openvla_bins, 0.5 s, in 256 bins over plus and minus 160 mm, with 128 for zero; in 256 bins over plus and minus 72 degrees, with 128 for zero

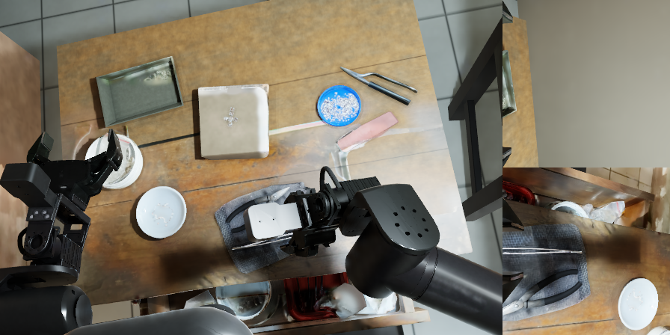R 60 111 907, -34 31 89, -21 -95 25, 41. L -274 -66 855, 6 -89 46, 98 -2 -17, 107. Camera 991, -16 -22 -96

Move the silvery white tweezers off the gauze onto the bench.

111 140 157 128 128 128 85 128 128 128 128 128 128 255
